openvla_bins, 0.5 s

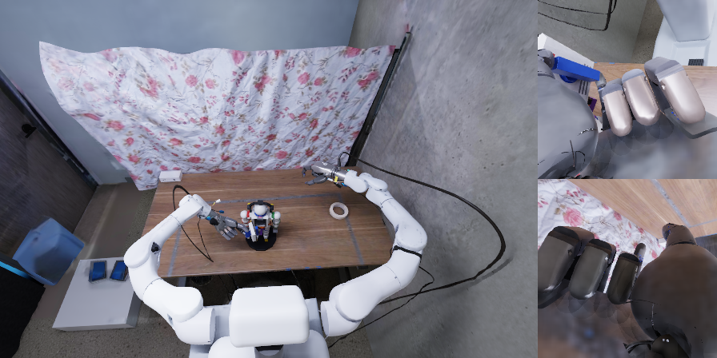R 191 1 1209, -53 49 69, 23 87 -44, 30, tips -46 -135 236, -45 -175 240, -20 -140 138, -1 -142 133, 16 -149 128. L -112 273 1144, 72 52 -47, 0 68 74, 51, tips -90 133 214, -92 200 219, -43 152 124, -25 150 119, -8 162 111. Camera 1284, 1 -65 -76

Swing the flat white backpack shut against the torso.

128 128 128 128 128 128 89 128 128 128 128 128 128 128 128 128 128 128 128 128 128 128 150 129 127 130 98 92 18 128 128 128 128 128 128 128 128 128 128 128 128 128 128 128
